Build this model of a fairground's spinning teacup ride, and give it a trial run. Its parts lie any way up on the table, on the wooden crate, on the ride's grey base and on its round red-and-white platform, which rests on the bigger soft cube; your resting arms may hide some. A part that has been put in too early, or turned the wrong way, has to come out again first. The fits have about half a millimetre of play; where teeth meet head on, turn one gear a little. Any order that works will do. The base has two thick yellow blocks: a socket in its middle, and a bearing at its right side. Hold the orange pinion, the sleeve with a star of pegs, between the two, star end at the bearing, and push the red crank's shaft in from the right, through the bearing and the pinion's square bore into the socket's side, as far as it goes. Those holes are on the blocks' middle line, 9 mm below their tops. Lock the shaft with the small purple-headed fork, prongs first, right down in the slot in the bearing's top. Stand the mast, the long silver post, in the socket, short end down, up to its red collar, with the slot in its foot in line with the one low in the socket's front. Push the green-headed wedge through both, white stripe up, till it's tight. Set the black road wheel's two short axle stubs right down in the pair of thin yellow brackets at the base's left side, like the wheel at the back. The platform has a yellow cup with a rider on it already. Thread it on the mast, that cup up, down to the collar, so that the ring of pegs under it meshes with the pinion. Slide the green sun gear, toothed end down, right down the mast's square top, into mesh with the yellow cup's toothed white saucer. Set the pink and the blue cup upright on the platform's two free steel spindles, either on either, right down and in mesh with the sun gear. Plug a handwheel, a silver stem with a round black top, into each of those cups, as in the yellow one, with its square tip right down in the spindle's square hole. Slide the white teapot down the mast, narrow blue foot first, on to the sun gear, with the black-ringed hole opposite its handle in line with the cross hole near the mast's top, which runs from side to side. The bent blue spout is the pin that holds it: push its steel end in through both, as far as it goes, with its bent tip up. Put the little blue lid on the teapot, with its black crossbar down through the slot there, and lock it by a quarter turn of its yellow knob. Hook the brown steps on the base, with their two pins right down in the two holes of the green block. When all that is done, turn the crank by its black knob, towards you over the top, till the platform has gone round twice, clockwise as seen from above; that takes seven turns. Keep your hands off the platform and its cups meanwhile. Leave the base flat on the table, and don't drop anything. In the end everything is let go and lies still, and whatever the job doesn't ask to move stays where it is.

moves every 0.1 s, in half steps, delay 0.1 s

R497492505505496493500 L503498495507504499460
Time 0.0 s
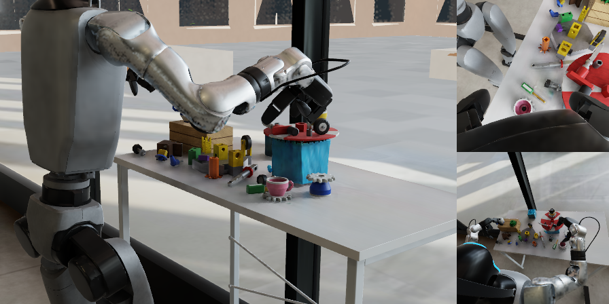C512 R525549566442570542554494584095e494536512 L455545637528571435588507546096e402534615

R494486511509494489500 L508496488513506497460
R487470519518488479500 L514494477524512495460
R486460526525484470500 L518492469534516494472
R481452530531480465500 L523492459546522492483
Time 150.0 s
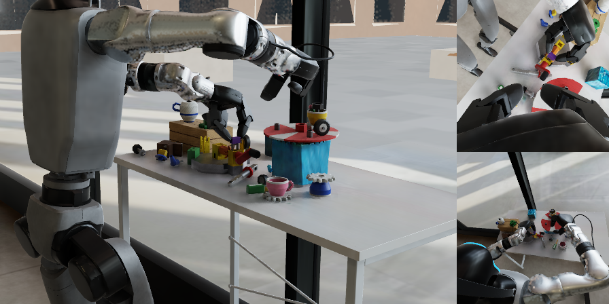C512 R520539574454573551537464586021e500505504 L499565601527587459582501557020e439533604

L503494503
L504496502
L503496500
hold
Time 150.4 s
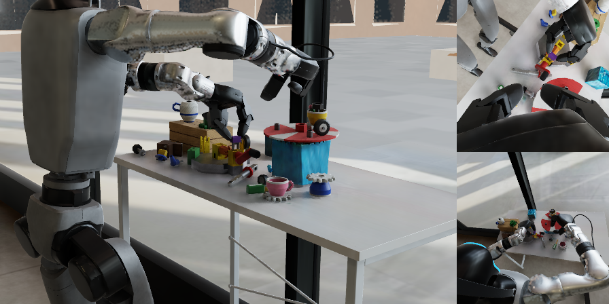C512 R520539574454573551537464586021e500505504 L500565601528587459582500557020e439533604

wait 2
L500500500503508503490
L497498500505516506490
L499500498505514506490
L497504497501508504490
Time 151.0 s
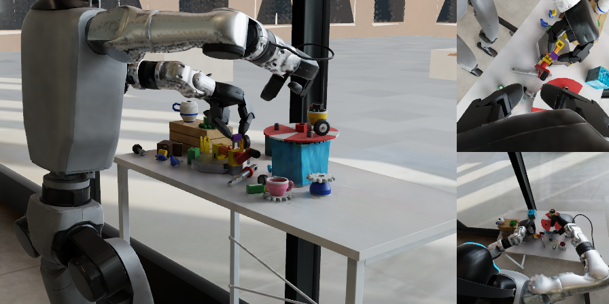C512 R520539574454573551537464586021e500505504 L500564602525588460585500553020e440532604

L497504497
L497504500
hold
L499504498
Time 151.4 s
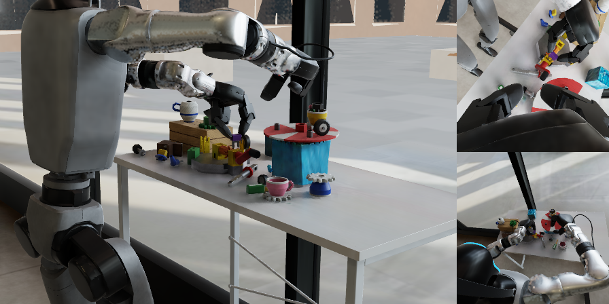C512 R520539574454573551537464586021e500505504 L500564602524588460586500551020e440531605

hold
hold
hold
hold
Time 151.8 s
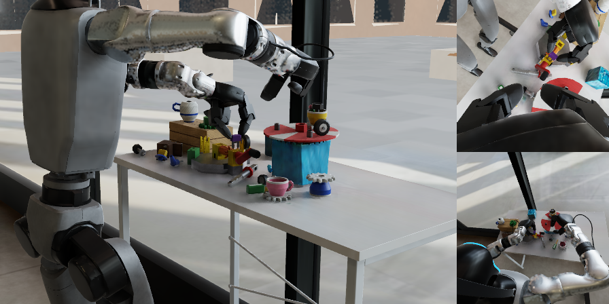C512 R520539574454573551537464586021e500505504 L500564602523588459586501551020e440531605

L499502498
L499504498
L499506498
L499508498
L500510500
L500510500
L500512500
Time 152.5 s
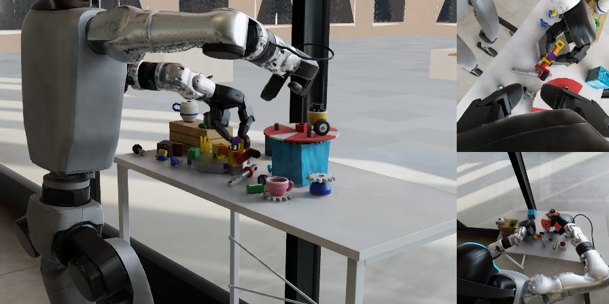C512 R520539574454573551537464586021e500505504 L499566601523588459586501551020e439532604

L500514500
L500516503
L500500500
L500500500
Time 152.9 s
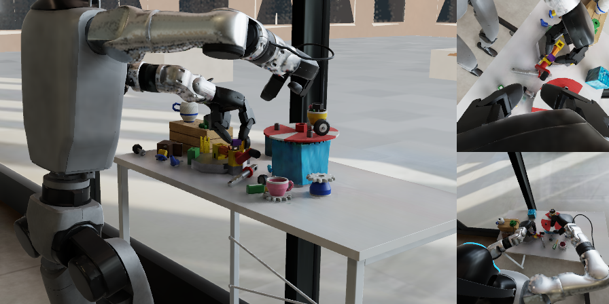C512 R520539574454573551537464586021e500505504 L500567601523588459586501551020e440532604

hold
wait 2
L498502501
L497506500
L497506500
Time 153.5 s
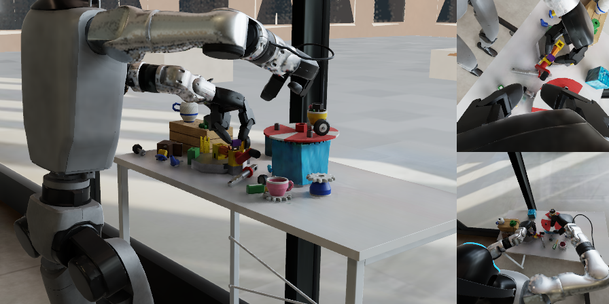C512 R520539574454573551537464586021e500505504 L500567601523588459586501551020e440532604

L499504498
L499504498
L500504500
L500504503
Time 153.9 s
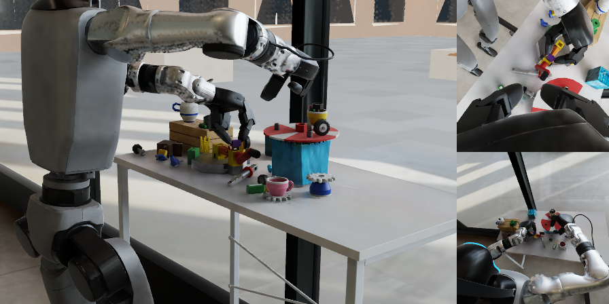C512 R520539574454573551537464586021e500505504 L500567601523588459586501551020e439533604

L498504504
L497502503
L494502502
L493502501
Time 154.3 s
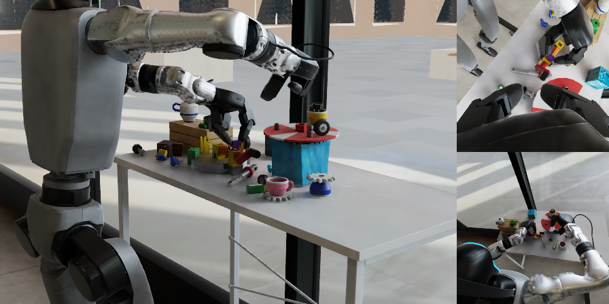C512 R520539574454573551537464586021e500505504 L500567601523588459586501551020e439533604

L493502498
L496502498
L497504497
L500504497
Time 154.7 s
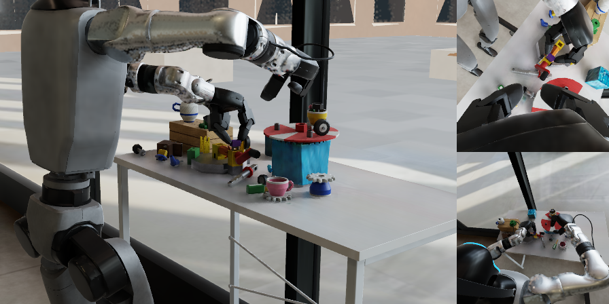C512 R520539574454573551537464586021e500505504 L499567601524588460586500551020e439533604

L502504499
L501504502
L500502503
L498500501
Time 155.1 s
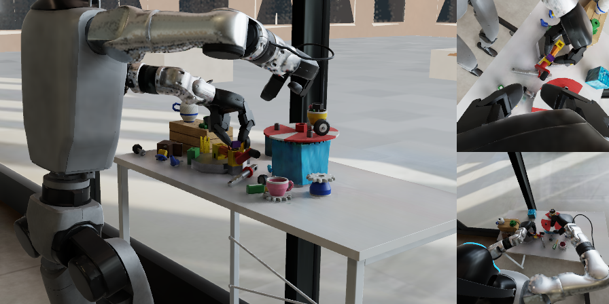C512 R520539574454573551537464586021e500505504 L500568601523588460586501551020e439533603

hold
hold
hold
hold
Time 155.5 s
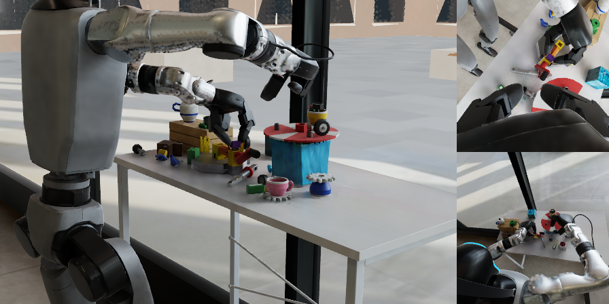C512 R520539574454573551537464586021e500505504 L500568601523588459586501551020e439533604

hold
L500506500500500500507
L502512499
L502512499
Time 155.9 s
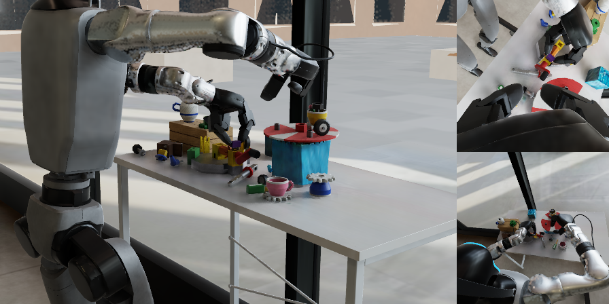C512 R520539574454573551537464586021e500505504 L500568601523588459586501551020e439533603

L502510499
L502506499
L502504499
hold
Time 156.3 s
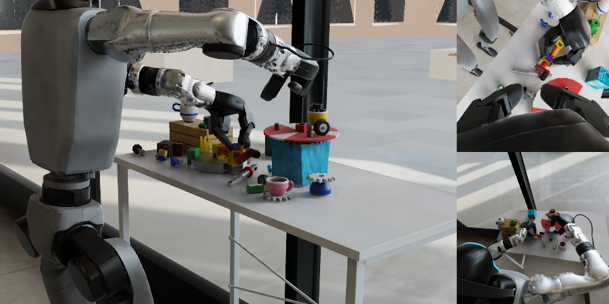C512 R520539574454573551537464586021e500505504 L500569601523588459586501551020e440533603

hold
hold
L502502499500500500527
L502502499500500500527
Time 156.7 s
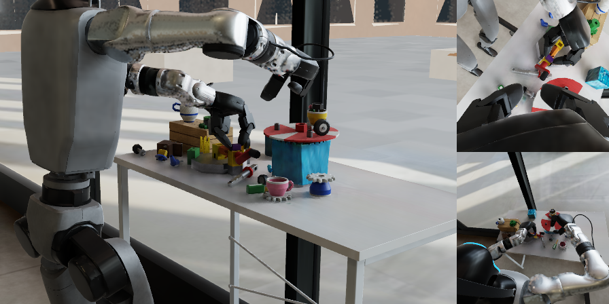C512 R520539574454573551537464586021e500505504 L500569601523588459586501551020e440533603

L500500500500500500519
L500500500500500500513
L500498500500500500509
L500500500500500500507
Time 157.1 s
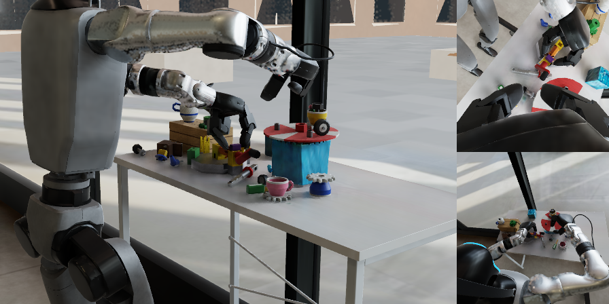C512 R520539574454573551537464586021e500505504 L500570601523588459586501551033e440533603

L500500500500500500506
L500500500500500500506
L500500500500500500505
L500500500500500500505
L500500500500500500505
L500500500500500500505
L500500500500500500505
R498504501500494494510 L497488505500500500505
R494508502499488490510 L495478510500500500505
R487516506500476482508 L490464516500500500505
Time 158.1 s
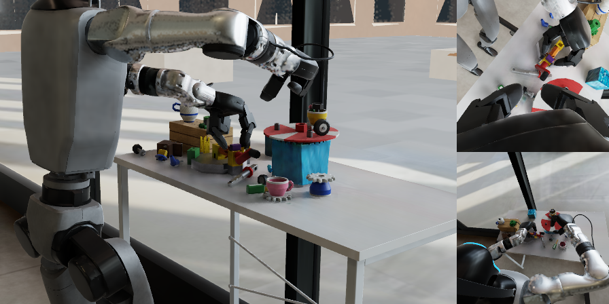C512 R520539574454573550535463586023e500506504 L499569602523588459586501551035e439533604

R485522508499470477506 L490456519500500497505
R479532510498458470505 L475450530500504494505
R475538511498452464505 L462448536499508490505
R471552512497442457505 L443440547500512484500
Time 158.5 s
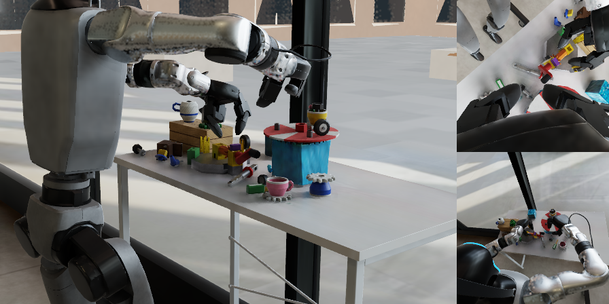C512 R516543575456580541512460591026e501508507 L496562607523589460587500550036e434531609

R468560512496438453505 L432434546497516481500
R468568512496436453500 L424424550496520477500
R470572511496438453500 L424418550496522474500
R472572511496442456500 L427418550496522474500
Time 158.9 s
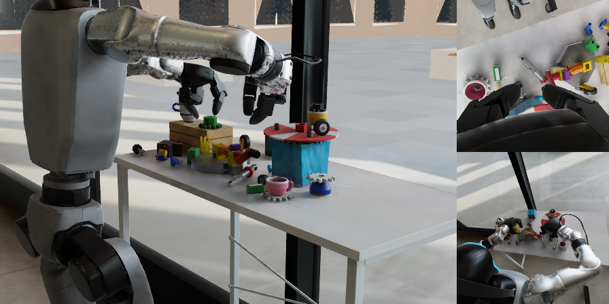C512 R510553578467590527468462587027e503513513 L481554618528587458590493544036e418527618

R474570510496446456500 L432420549497522476500
R478566508497450460500 L440424547497520476500
R479564510497454463500 L445428546499518477500
R483560507496458469500 L450434543497514479500
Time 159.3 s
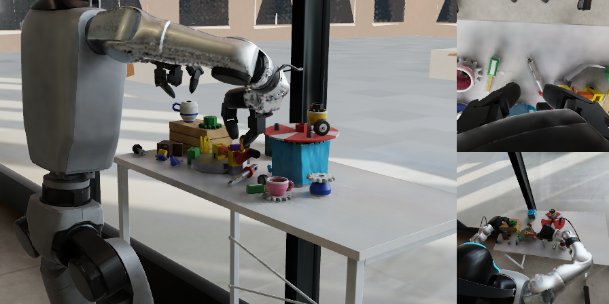C512 R505565580482597518434475571027e504517520 L468543627531583454593484533036e401521621

R485556508498462470500 L453440541497512481500
R490550506498466473500 L471456525498506486500
R490546506499470474500 L489472515499502490500
R491540505499474477500 L498484507
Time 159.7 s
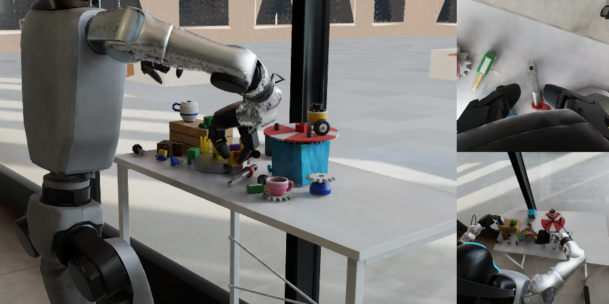C512 R502575581494599515417487554027e503521525 L461537633534580451593477527036e395517620

R491534505500478482500 L498488507
R496524501498486489500 L498488507
R497512500499494496500 L498490507
R499506498 L498494507
